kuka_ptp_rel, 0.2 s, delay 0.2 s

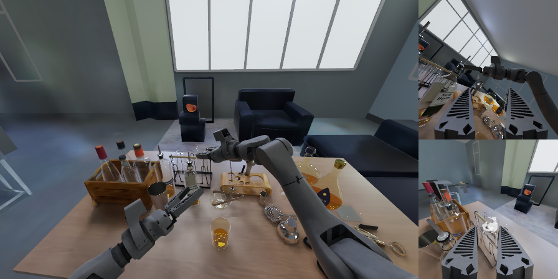R joints -50 -12 -20 -112 6 -62 26, 518 49 255, 65 60 -48, 68 -73 0, 61. L joints 107 0 -16 -121 -36 24 -58, 268 81 264, 69 -71 14, -63 -49 60, 103. Base. Camera -117 23 696, 87 -1 -50, -2 -100 -1

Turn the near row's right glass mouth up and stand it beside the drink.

R: PTP_REL {A1 -11.05, A2 0.27, A3 0.56, A4 -8.91, A5 -2.83, A6 7.22, A7 -6.20}
R: GRIP(55.1)
L: GRIP(104.3)
